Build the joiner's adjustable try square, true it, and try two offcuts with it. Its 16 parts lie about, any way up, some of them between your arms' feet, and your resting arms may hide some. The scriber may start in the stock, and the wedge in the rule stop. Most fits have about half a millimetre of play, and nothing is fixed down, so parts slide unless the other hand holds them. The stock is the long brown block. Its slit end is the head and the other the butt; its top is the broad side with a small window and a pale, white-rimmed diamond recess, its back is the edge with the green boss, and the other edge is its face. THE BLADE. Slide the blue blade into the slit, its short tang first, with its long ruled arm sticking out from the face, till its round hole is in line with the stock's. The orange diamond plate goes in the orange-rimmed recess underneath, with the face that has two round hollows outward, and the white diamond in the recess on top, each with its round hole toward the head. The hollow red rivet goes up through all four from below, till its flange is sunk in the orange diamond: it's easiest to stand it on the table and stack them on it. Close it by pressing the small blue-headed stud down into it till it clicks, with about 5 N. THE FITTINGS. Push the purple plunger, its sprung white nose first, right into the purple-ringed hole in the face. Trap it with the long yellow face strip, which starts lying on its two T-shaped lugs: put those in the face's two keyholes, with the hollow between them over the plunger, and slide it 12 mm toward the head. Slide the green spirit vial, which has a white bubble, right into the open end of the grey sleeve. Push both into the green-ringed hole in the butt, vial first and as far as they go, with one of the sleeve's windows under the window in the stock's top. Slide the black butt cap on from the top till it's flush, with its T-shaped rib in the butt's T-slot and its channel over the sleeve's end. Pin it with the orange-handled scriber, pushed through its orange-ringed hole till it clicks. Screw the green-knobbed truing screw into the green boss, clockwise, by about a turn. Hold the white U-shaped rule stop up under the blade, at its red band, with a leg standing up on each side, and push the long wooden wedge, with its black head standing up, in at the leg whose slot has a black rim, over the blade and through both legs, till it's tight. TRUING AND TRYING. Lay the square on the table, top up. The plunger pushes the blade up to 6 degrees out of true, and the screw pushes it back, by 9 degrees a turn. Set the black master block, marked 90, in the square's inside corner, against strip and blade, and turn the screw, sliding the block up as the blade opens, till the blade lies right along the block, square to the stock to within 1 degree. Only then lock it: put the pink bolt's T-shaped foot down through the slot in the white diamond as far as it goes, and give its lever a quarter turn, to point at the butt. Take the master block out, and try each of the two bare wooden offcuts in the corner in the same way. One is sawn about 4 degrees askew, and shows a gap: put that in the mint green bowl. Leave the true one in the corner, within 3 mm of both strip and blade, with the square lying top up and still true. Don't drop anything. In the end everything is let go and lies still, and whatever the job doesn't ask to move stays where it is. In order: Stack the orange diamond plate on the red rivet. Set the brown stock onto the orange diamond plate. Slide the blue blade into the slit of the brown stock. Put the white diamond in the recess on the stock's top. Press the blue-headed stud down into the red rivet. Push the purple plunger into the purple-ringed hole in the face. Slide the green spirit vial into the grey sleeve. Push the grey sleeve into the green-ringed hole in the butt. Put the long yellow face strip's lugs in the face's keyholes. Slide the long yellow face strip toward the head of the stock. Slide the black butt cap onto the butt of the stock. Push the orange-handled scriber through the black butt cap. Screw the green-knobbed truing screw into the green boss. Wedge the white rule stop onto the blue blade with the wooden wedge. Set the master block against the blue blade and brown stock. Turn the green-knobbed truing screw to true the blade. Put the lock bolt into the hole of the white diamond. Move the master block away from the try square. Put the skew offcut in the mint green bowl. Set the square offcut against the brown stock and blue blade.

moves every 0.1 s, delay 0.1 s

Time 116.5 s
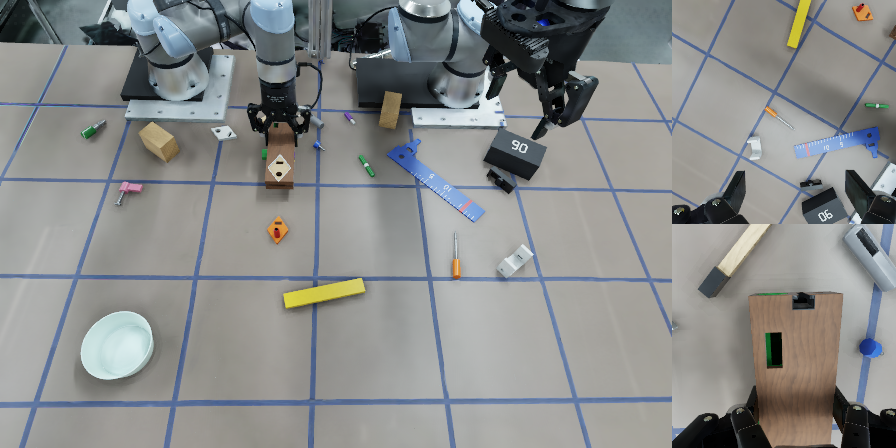C560 R475691415500598482600500501063 L566608356502600496451504587088

L503500507501511500500
L502500504500506500500
L501500502500503500500
hold
